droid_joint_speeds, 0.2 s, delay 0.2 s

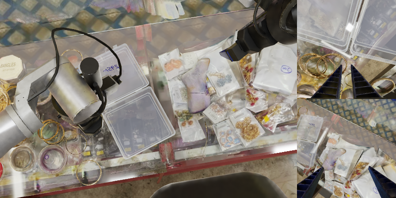R joints -70 -75 42 -98 -94 79 -79, 455 -218 201, 30 32 -90, 51 -85 -13, 103. L joints -65 51 -60 -99 72 89 85, 365 168 17, 0 0 -100, -83 -56 0, 21. Camera 134 40 966, 27 -5 -96, -16 -99 0

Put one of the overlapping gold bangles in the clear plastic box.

[0.00, 0.00, 0.00, 0.00, 0.00, 0.00, 0.00, 0.00, -0.02, -0.01, 0.00, -0.01, 0.00, 0.01, 0.01, 1.00]
